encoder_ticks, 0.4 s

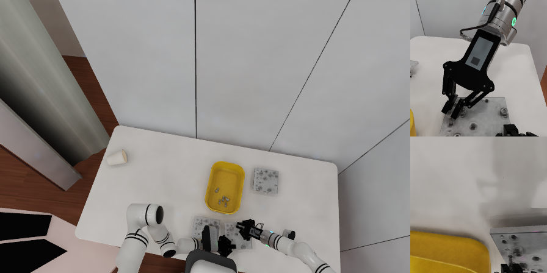R joints 10 78 40 87 118 -22 -104, 299 -133 63, 36 65 -67, -93 24 -26, 10. L joints -76 -112 32 -82 60 46 28, 210 -112 54, 14 -80 -58, -98 -17 0, 0. Camera 47 24 1359, 46 3 -89, 11 -99 2
2160,2931,2506,3036,3393,1794,861,10,1186,773,2408,1117,2735,2577,2362,0

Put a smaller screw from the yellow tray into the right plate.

2159,2938,2508,3028,3394,1791,854,0,1186,772,2410,1117,2729,2573,2364,0
